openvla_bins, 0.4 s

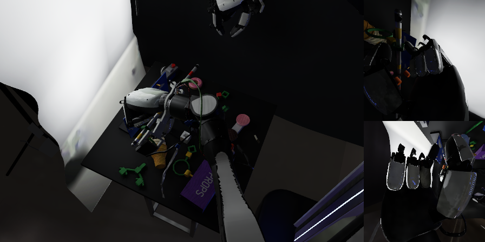R 145 -281 926, -12 92 38, 98 17 -9, 17, tips 36 92 69, 38 50 74, 22 74 7, 37 72 -7, 50 71 -23. L -95 22 782, -10 48 87, -84 -52 19, 29, tips 24 -98 78, 24 -42 80, 19 -76 9, 34 -74 0, 49 -77 -18. Camera 832, 0 -54 -84

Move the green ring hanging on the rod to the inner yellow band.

128 128 128 128 128 128 58 128 128 128 128 128 128 128 128 128 128 128 128 128 128 128 140 113 138 128 128 128 42 128 128 128 128 128 128 128 128 128 128 128 128 128 128 128
